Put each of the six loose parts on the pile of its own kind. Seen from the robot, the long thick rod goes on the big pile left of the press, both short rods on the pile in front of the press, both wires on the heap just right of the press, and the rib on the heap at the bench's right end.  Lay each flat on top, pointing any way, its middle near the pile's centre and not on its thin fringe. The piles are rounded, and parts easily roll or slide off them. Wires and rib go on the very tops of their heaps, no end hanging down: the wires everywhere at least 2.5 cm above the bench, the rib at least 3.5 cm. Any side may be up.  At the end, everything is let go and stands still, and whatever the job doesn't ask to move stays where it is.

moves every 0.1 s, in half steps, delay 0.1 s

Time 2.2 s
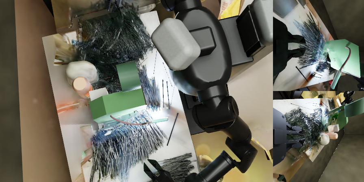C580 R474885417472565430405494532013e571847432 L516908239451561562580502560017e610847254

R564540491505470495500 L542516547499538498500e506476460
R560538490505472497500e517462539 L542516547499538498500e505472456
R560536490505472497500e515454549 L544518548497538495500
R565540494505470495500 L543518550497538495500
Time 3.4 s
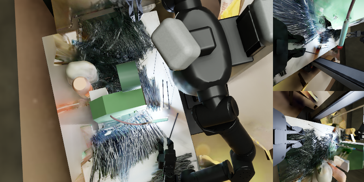C580 R505903412514573433403497477013e574829450 L539917267502565576600502495017e608838240

R543524494503482497500 L539514534497526497500
R539522493503482497500 L534514539498524500500
R523512498500490498500e487478519 L517506523500514500500
R517510498500492498500e486476521 L514504520500510498500e492490484
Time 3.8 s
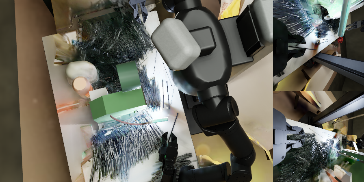C580 R511907410521573435406498467013e572826453 L545919272514566574598501481017e607836237

R525512500502490499500 L516506520498512500500e490488481
R523512498502490499500 L518506519498514500500
R517510498502492499500 L513504515500510500500
R513508497500494500500 L509504513500508500500
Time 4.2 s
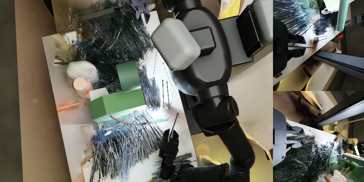C580 R515909410526574438408499461013e571824455 L548920276520567572596500474017e606835235

R511506499500496500500e491490510 L508504510500506500500
R508506500500496498500e491488512 L508502510500506500500e492494490
R510504500 L508502510500506500500e493492488
R511504499500496500500 L508502508500506500500
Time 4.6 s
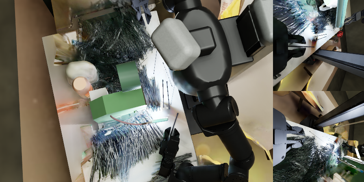C580 R517910410528574439409500458013e570823456 L549921278523567571595500469017e605835234

R511504499502494500500 L506502508500506500500
R507504498 L503500505
R503502497
hold
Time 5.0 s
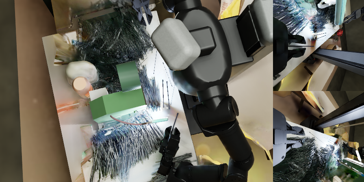C580 R518910410529575440410500456013e570823456 L550921279524567571595500468017e604835234

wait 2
R502502492498502500500e502500500
R505510472497508497500e507498498
R513522448497518495500e515496498
R523530425497524495500e524492496
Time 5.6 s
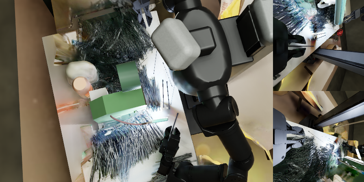C580 R517913405525574437407500463013e571822456 L550921279524567570594500467017e604835234

R532534413495528495500e531490493
R535536408497530495500e533488492
R539536411499532496500e535486492
R540530415500534498500e535482492
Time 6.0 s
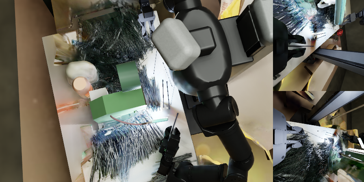C580 R522921387511573432401501486013e577820455 L550921279524567570594500467017e604835234

R540526430504534499500e535480492
R537518441506530499500e533482492
R532510454506524501500e527484492
R525504467504518501500e520488495
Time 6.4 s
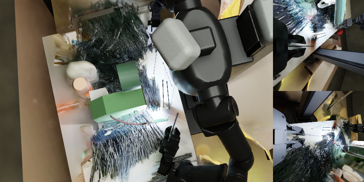C580 R527926376494576436400500509013e582817453 L550921279524567570594500467017e604835234

R517502480502510500500e513492497
R509500490e507498498
R503500497
hold
